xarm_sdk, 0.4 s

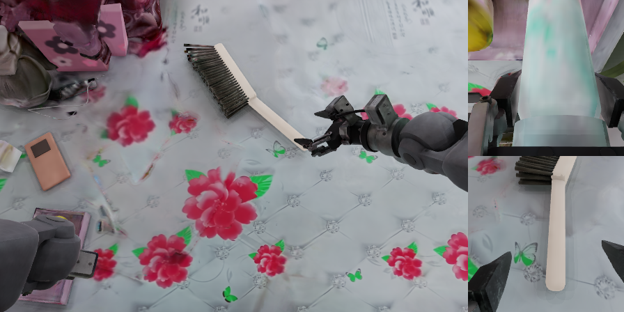R 591 -114 92, 46 62 -64, 80 -60 0, 88. L 254 482 100, 3 58 -81, -100 7 1, 57. Camera 154 2 855, 43 6 -90, 3 -100 -6
right.set_servo_cartesian([590.9, -114.2, 91.9, 179.9, -50.1, 53.5])
right.set_gripper_position(845)
left.set_servo_cartesian([254.2, 482.3, 99.8, 179.5, 35.4, -94.1])
left.set_gripper_position(551)

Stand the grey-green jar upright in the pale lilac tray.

right.set_servo_cartesian([591.0, -114.1, 92.0, 179.8, -50.1, 53.5])
right.set_gripper_position(848)
left.set_servo_cartesian([256.2, 481.6, 93.8, 179.8, 35.2, -94.1])
left.set_gripper_position(161)
